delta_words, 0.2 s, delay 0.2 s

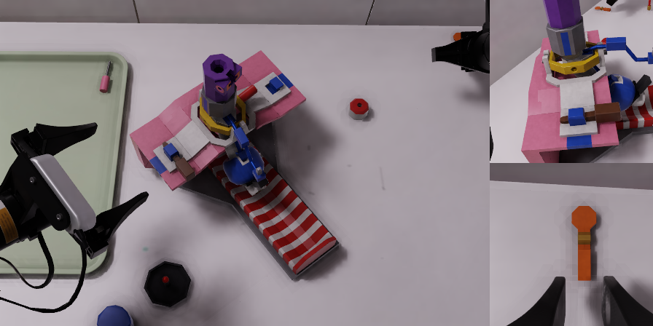R 341 825 575, -1 87 49, 100 -1 5, 21. L -163 666 315, 71 34 61, 60 16 -78, 98. Camera 864, -1 90 43, 100 1 0

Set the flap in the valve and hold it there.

R left 3 down 14 away 8 tipaway 0 close 1 L right 0 tipaway 0 open 2
